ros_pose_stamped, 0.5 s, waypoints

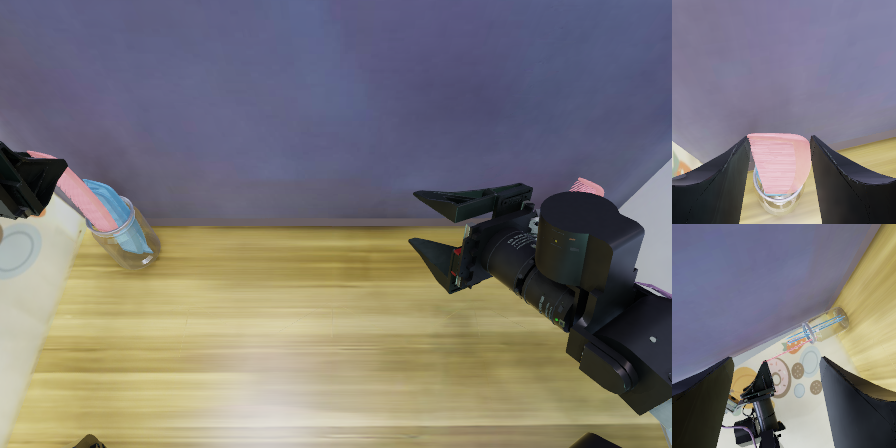R 281 -108 278, 80 44 -40, -44 -1 -90, 65. L 358 378 299, 96 -23 -15, -23 -97 2, 45. Camera 1 3 717, 53 0 -85, 0 -100 0
right_pose: {position: {x: 0.2812, y: -0.1083, z: 0.2780}, orientation: {x: -0.673, y: 0.496, z: -0.230, w: 0.498}}
right_gripper: {position: 0.0647}
left_pose: {position: {x: 0.3575, y: 0.3778, z: 0.2986}, orientation: {x: 0.753, y: -0.084, z: 0.648, w: 0.082}}
left_gripper: {position: 0.0450}

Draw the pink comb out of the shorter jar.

right_pose: {position: {x: 0.2812, y: -0.1083, z: 0.2778}, orientation: {x: -0.673, y: 0.496, z: -0.231, w: 0.497}}
right_gripper: {position: 0.0638}
left_pose: {position: {x: 0.3459, y: 0.3396, z: 0.3636}, orientation: {x: 0.763, y: 0.011, z: 0.633, w: 0.134}}
left_gripper: {position: 0.0346}
